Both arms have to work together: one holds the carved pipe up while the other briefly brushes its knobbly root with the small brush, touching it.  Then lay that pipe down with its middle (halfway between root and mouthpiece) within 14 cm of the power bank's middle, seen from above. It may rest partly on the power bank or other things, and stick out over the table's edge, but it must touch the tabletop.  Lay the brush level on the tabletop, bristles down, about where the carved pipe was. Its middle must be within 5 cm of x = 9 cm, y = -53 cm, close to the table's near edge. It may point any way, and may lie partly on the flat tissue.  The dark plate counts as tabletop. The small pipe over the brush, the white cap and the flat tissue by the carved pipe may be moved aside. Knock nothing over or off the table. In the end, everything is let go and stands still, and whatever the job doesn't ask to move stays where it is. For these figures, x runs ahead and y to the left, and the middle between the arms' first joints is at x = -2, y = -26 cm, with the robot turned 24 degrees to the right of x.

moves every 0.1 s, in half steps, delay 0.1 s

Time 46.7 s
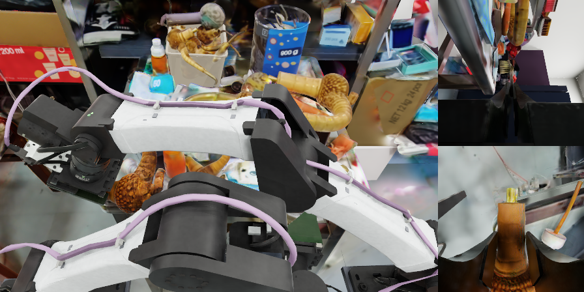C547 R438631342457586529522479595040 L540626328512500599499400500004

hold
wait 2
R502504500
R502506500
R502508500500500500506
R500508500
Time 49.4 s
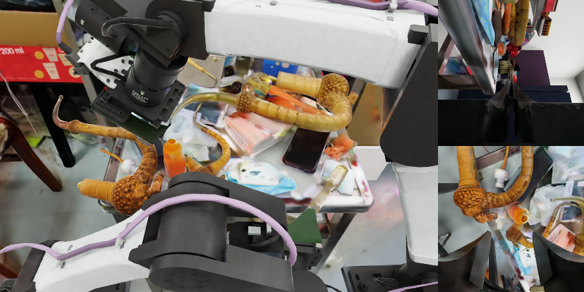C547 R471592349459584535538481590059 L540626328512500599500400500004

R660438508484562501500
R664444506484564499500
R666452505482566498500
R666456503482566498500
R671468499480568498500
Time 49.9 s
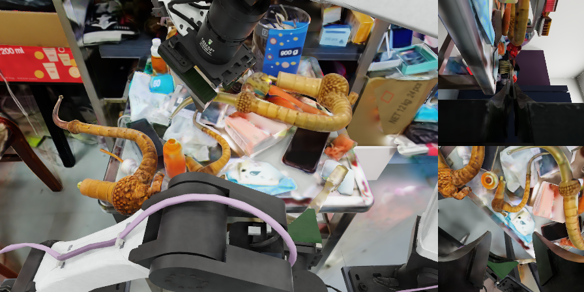C547 R497579355469585542568489572059 L540626328512500599500400500004

R671474493480570498500
R672480489480572498500
R672482487480572500500
R660486484480566498500
R648490481480562498500
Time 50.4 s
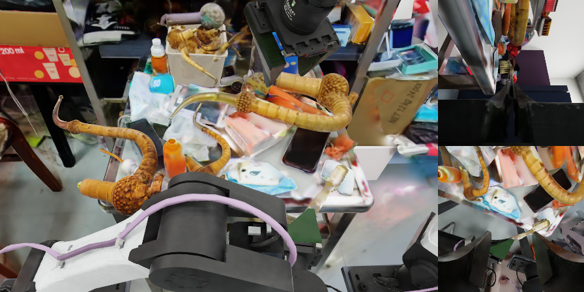C547 R527572359484587546593497537059 L540626328512500599500400500004

R611496474480546498500
R581502469482532498500
R547506466484518499500
R527506464488510499500
R517506465488506501500
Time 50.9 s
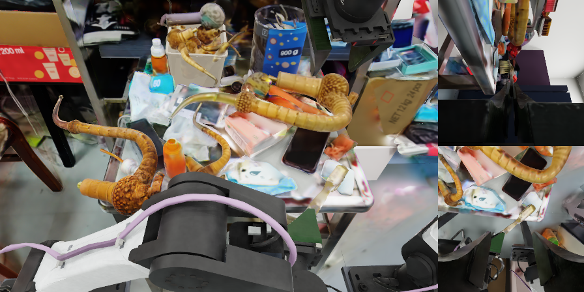C547 R543570361495589545599498515059 L540626328512500599500400500004

R515506467490506501500
R515504467490506501500
R515504467490506501500
R512502473492504501500
R508502483494504501500
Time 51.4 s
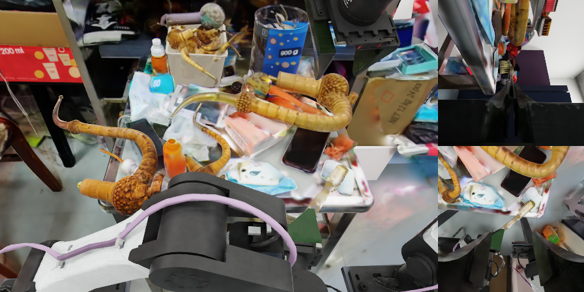C547 R545570358496590543599498513059 L540626328512500599500400500004

R503504490
R500504496
hold
hold
hold
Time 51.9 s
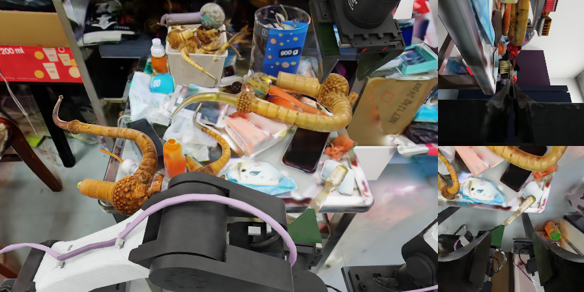C547 R545570356496591540599499511059 L540626328512500599500400500004

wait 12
R496496526
R494494548504498500500
R488490587508498503511
R484488617512496503511
R486488639516494503514
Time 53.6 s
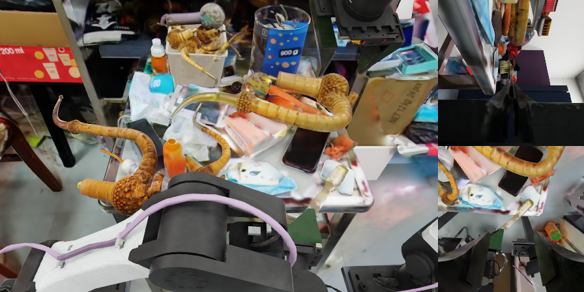C547 R546570363497591541600499508067 L540626328512500599500400500004

R489490648518492504507
R494494634518490502509
R496496618518490502505
R494496588514490501505
R492494568512490503500
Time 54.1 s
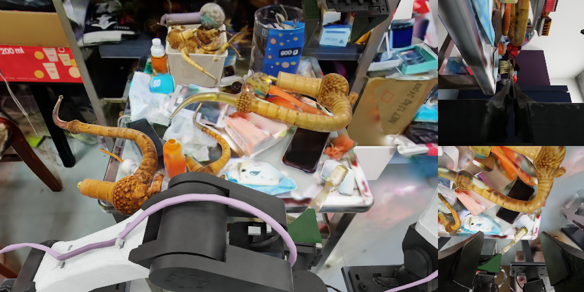C547 R548570386498588547600498507082 L540626328512500599500400500004

R490494547510492503500
R487496533508492503500
R486498527508494503500
R486498525506494503500
R486498525506494501500
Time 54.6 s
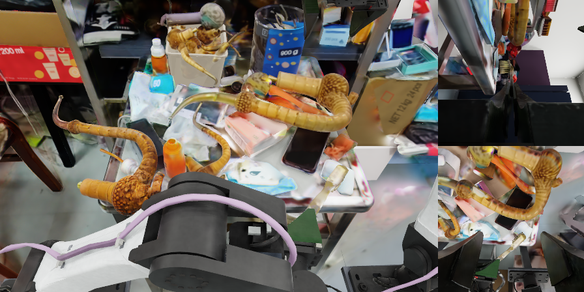C547 R549570390497587549600499509083 L540626328512500599500400500004

R488498523506494501500
R488500521506496501500
R491500513
R493498507
R496498504
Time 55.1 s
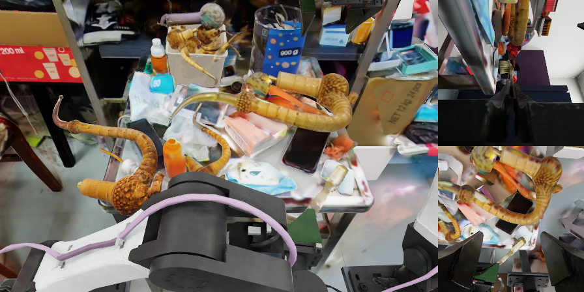C547 R548570393496586551599499511083 L540626328512500599500400500004

hold
hold
hold
hold
R498516482498508500500 L499500492500504500496
R495534465498516502500 L500498482500508500496
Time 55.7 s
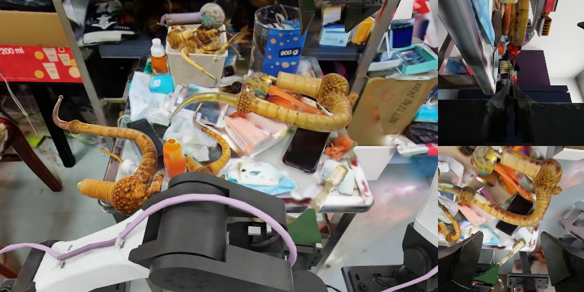C547 R547569394496586551599499511083 L540626328512500599500400500004

R488564431496530502500 L497494468500516500496
R486568404502544502500 L498490454498522500496
R485560398512554503500 L501486444498528498496
R488558405516562503500 L505484442498530496496
R493566415516566501500 L506486450498528496496
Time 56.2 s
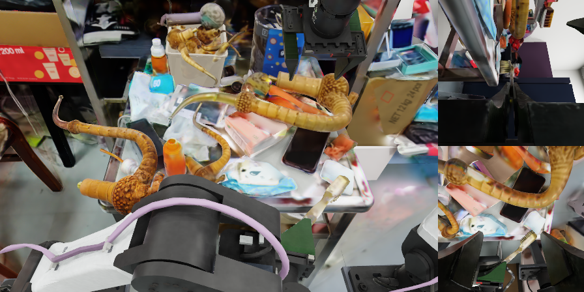C547 R543587376503590543600497498083 L537626322520501598503400500004

R497576419514568501500 L506486458497524494496
R504582434514562501500 L507482468497520488496
R511582449514558501500 L508480475499516488496
R516580473516548501500 L508484483499512488496
R519580492516540501500 L509484487499508488496
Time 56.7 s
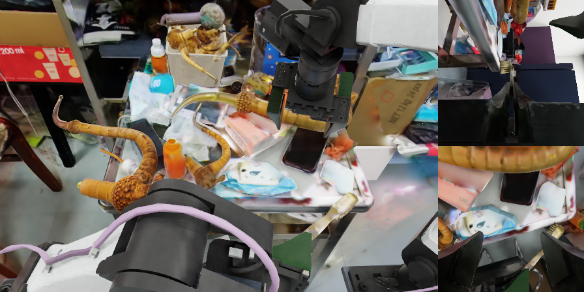C547 R539606360517590540595495469083 L536626316531502595505400500004

R522582506514530501500 L509482491499506488496
R521584514514524499500 L509482491501506488496
R521574518510518497500 L509482491501506488496
R521566518508514495500 L509482491501504488496
R521538514508512495500 L507484493501504488496
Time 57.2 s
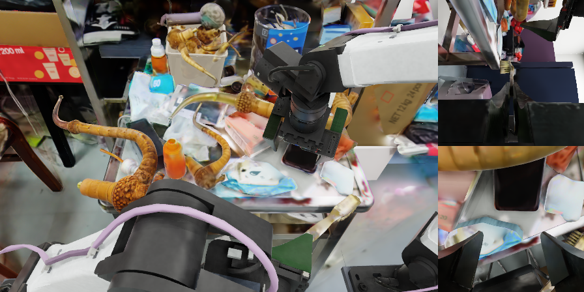C547 R540622360520589541591499458083 L537626316533502594505400500004

R523520508507510495500 L504488496501502490496
R524508502505510492500 L502494498503502494496
R528508496503508492500
R531508493501508490500
R531510493501508490500
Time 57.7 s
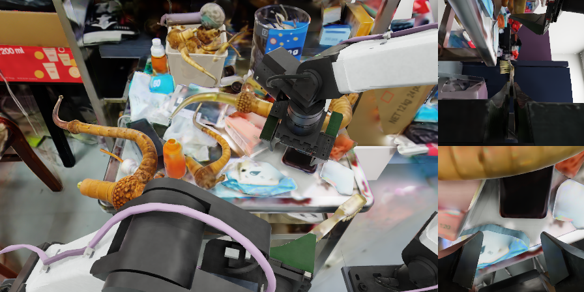C547 R539625362519588543590502457083 L538624315534502594501400501004

R527506492501508490500
R519502494501506494500
R512500495
R508500495
R504498496
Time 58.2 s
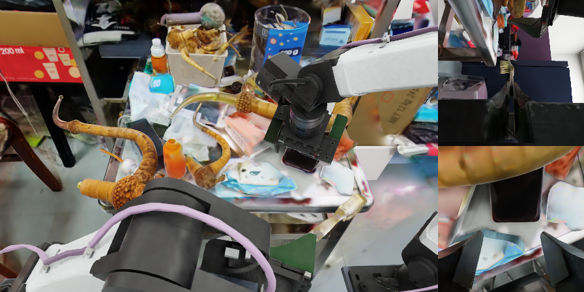C547 R542626362523587543588499453083 L538624315534502594501400501004

R500496498
R500496498
R500496498
R500496498
R500496498
R500496498
R500496498
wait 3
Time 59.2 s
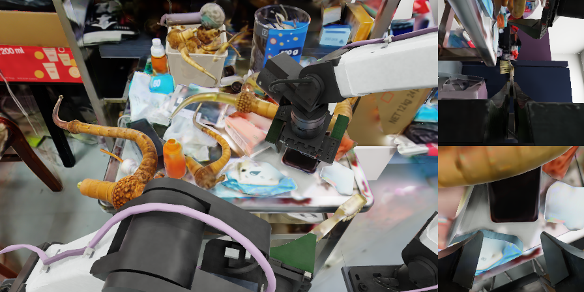C547 R542626362524587543588499453083 L538624315534502594501400501004

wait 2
R502504502 L500500500500500500496
R503508506
R507512509500496500500
R505516510
R503518512500494500500
R499518516502492502500
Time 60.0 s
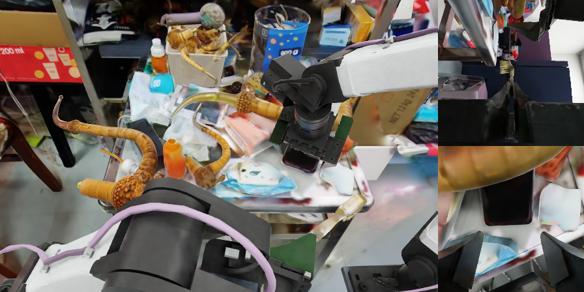C547 R545627362526587542588497452083 L538624315534502594501400501004

R497518516502492502500
R495522514502494502500
R491524513502494504500
R489528513502494504500
R489528513500494504500
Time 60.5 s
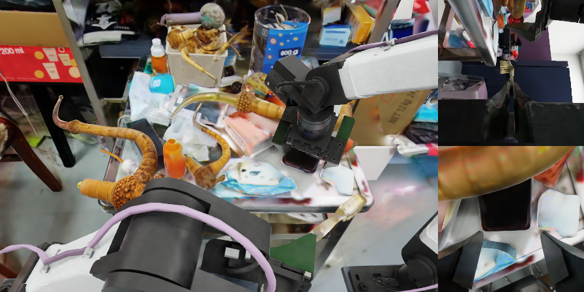C547 R547628363526587542588497453083 L538624315534502594501400501004

R489530513500494502500
R489532513
R491536509
R491538509
R491538509
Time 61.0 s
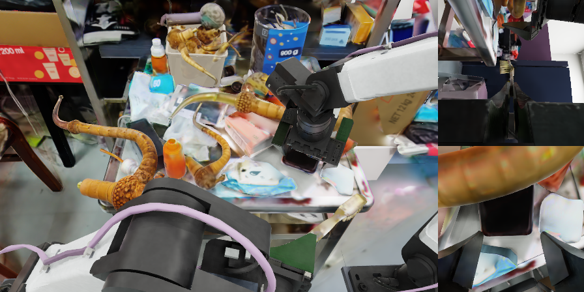C547 R547630364525587543588498453083 L538624315534502594501400501004

R491536509
R491536509
R491534509
R491536509
R491536509
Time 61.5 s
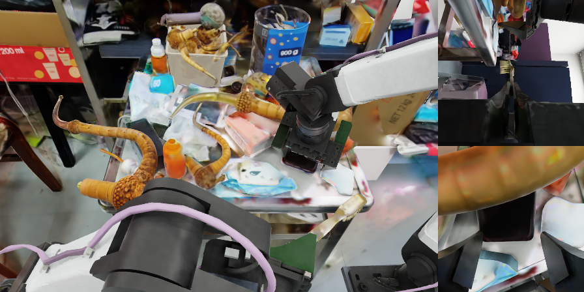C547 R547633365525586544588498453083 L538624315534502594501400501004

R493536505496496502500
R494534501494496501500
R496534498494496499500
R500500500500500500500
hold
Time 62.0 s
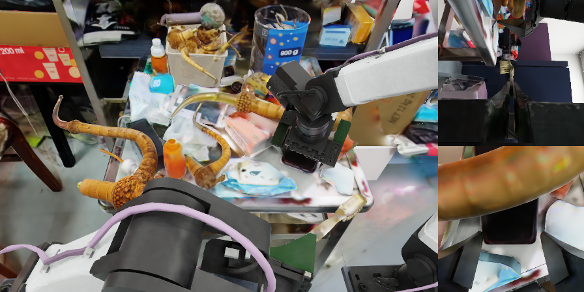C547 R546633366524586545588500453083 L538624315534502594501400501004

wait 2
R496496504500500500492
R493492505500500500492
R493492505500500500506
R493492505502500500511
R493492505502500500507
R493492505
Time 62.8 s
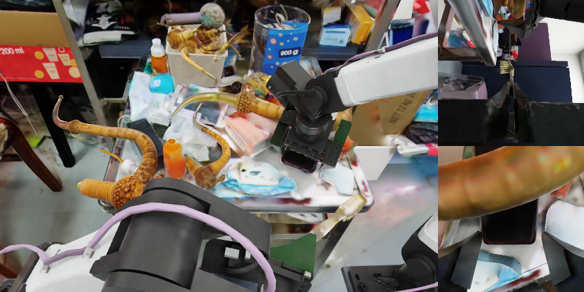C547 R546633366524586545588500453086 L538624315534502594501400501004

R493492505
R493492505
R493496505
R495502506
R498510504
R500514504
R498520504
R500524502
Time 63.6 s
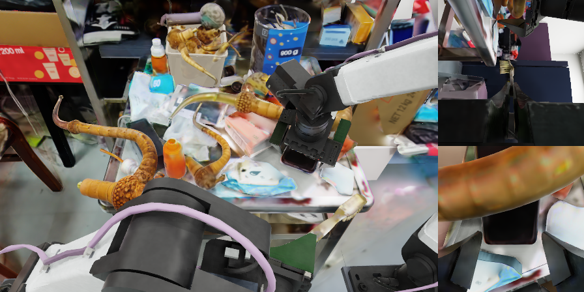C547 R546633367524586545588500453086 L538624315534502594501400501004

R500526502
R500528502
R500528500
R502522500
R502516500
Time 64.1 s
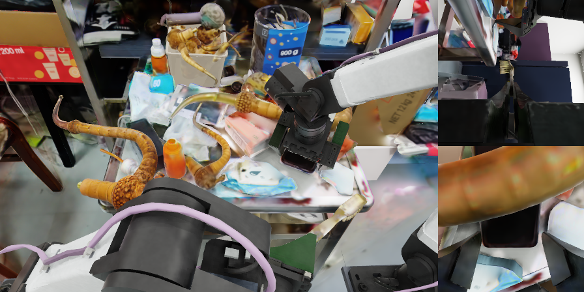C547 R546634367524586545588500453086 L538624315534502594501400501004

R502516500
R502516498
R502512500
R500508502
hold
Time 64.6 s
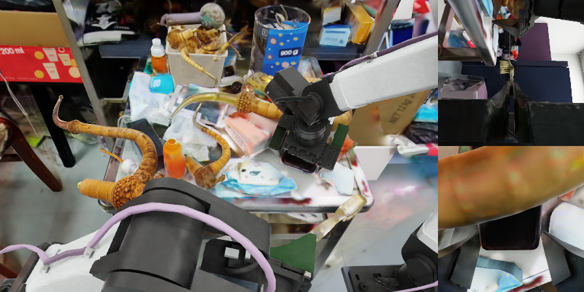C547 R546636367524586545588500453086 L538624315534502594501400501004

hold
hold
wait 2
R500500498
R500498498
R500498498498500500460
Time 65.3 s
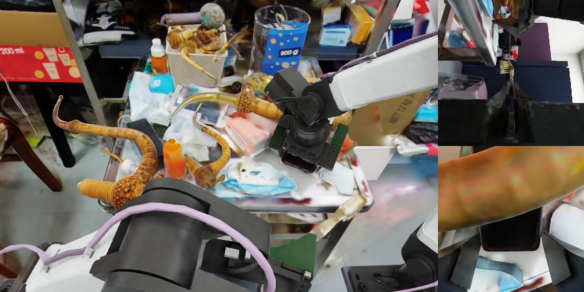C547 R546636367524586546588500453086 L538624315534502594501400501004

R500498498498500500460
R500498498498500502460
R500498498498500502460
R500498498498500500460
R498498496
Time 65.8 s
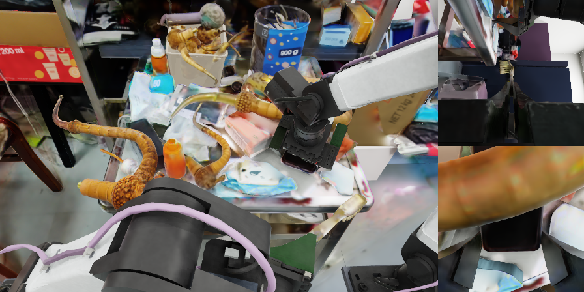C547 R546636367524586546588500453082 L538624315534502594501400501004

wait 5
R496490498493500505490
R494480495487500509490
R489470489479500512490
R485462485475502516490
R472462473479508514490
R461466466483516511490
R443476459487526509490
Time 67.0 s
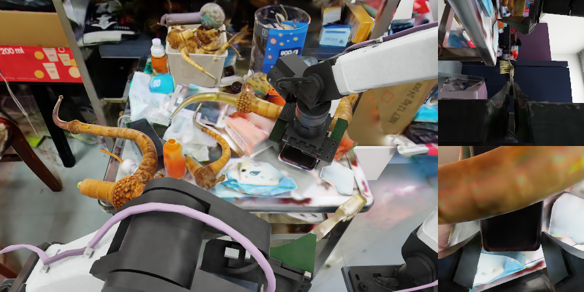C547 R544632365519592535586501450082 L538624315534502594501400501004

R434482456489532507490
R449486467493528505490
R458486476496530502490
R461486485500528502490
R459488486500526502490
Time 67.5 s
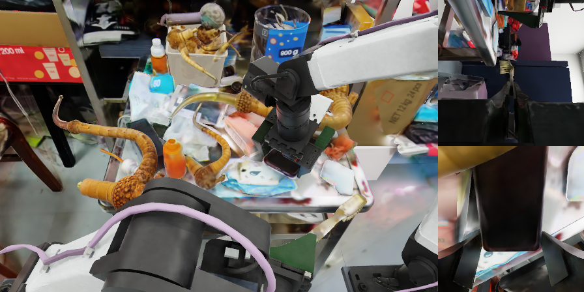C547 R534630359522594527578500437082 L538624315534502594501400501004

R469488489502520502490
R473490492502516500490
R476490494504514498490
R476492494502512498490
R478492496504510498490
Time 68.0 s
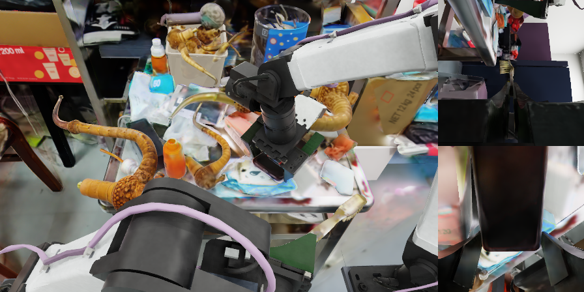C547 R528631357525594524569500428082 L538624315534502594501400501004

R484492499504506498490
R486496499504504496490
R488500499505500494490
R492500501505498494490
R494496501
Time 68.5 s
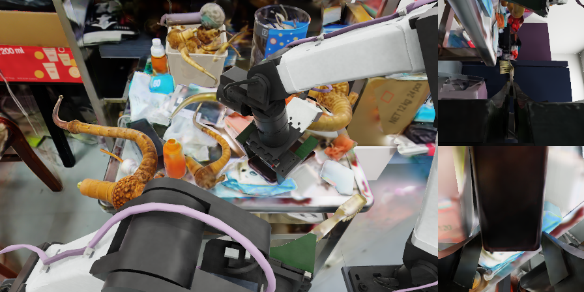C547 R525631357527593525566501425082 L538624315534502594501400501004

R494494501
R494494501
R494494501
R494494501
R494494501
R496492502
R496494504
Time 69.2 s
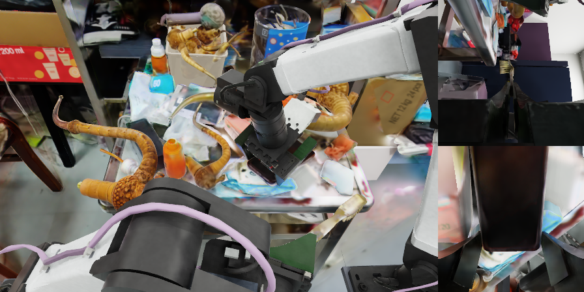C547 R525632356528593525566500425082 L538624315534502594501400501004

R497494506
R497494506
R497494506
R497496506
R497496506
R498496504
R498496504
R498496504
R498498504
R498498504
R500498504
R498498504
R500498504
R500498504
R500498504
R500498504
R495502506502504502490
R493506507502508502490
R493510507502508502490
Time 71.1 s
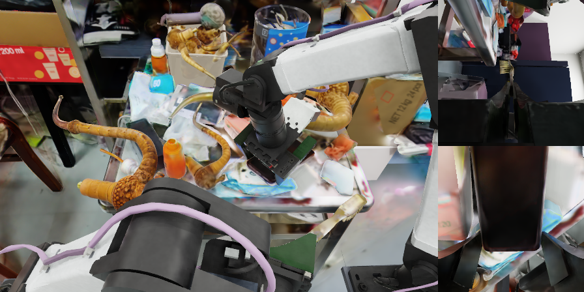C547 R525631356528593525567500425082 L538624315534502594501400501004

R495512508500508500490
R497514506500508500514
R500516504498508500505
R502516502498508500505
R507518493494508497500
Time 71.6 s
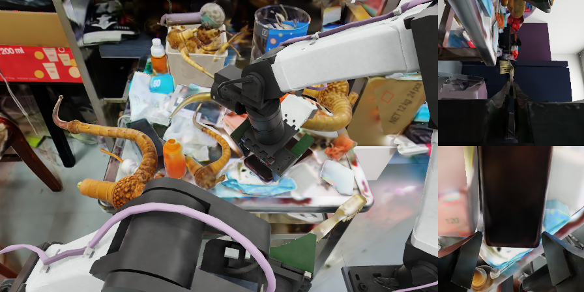C547 R523630359527592528566504425086 L538624315534502594501400501004

R511522489492508495500
R511522487492508495500
R509512485492506495500
R508498483492506497500
R510470477494500497500
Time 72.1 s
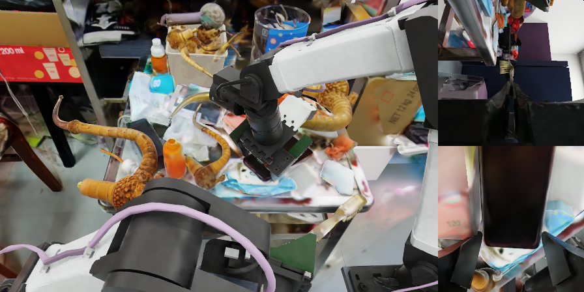C547 R523631359527592528565504424086 L538624315534502594501400501004

R515448469494494495500
R546428458497482492500
R575408450501468490500
R603426453503462488500
R620462454500462482500
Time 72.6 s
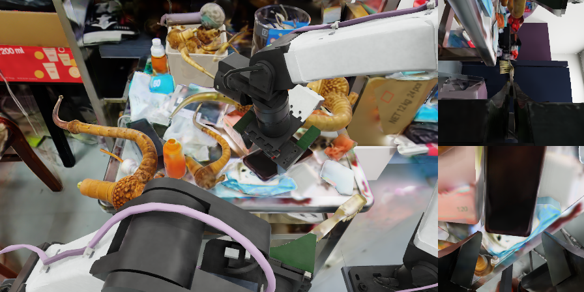C547 R525621357524591533570508429086 L538624315534502594501400501004

R618496462496464480500
R609508475498466482494
R598506484501464488494
R589502490505464492500
R559500495505470494500
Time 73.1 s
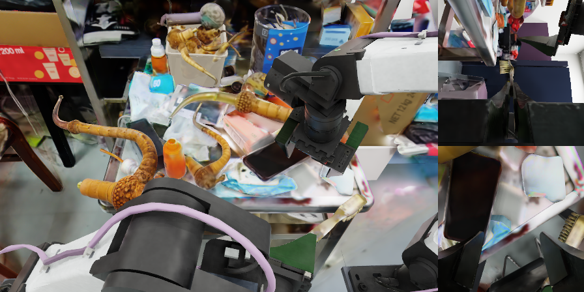C547 R547619351525589537581501442081 L538624315534502594501400501004

R546508498503472494500
R540514502503474494500
R546518498502478496500
R540512498502480498500
R526512500502480500500
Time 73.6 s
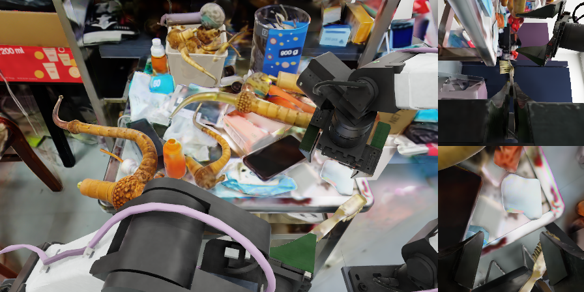C547 R557621351525588541587498451081 L538624315534502594501400501004

R516516501502482502500
R510520499500484502500
R506518499500486504500
R504516500499488506500
R504516498499488506500
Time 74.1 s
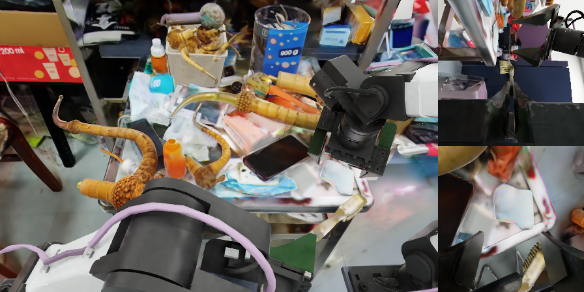C547 R562623353525586544590496456081 L538624315534502594501400501004

R502514496499490506500
R499510494499490506500
R495508493499492508500
R495506492499492508500
R495506490499494508500
